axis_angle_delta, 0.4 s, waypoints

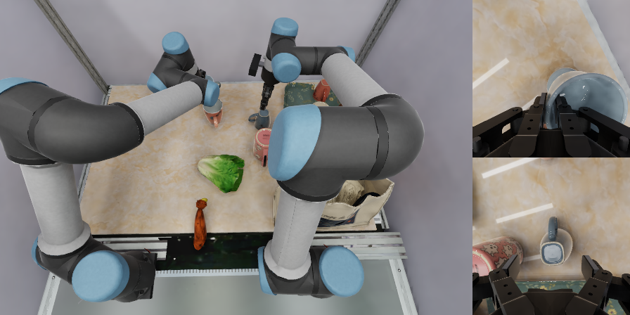R 605 -161 156, -12 12 -98, 96 -25 -15, 74. L 694 106 110, 17 -11 -98, 80 -57 21, 9. Camera -7 -45 909, 44 0 -90, -2 -100 -1

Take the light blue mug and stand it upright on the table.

right position: -0.2 -0.1 -1.1; rotation: -0.62 -0.63 0.47 5.3; gripper: 7.4
left position: 0.5 0.4 -1.3; rotation: 0.54 0.84 -0.02 2.5; gripper: 0.0
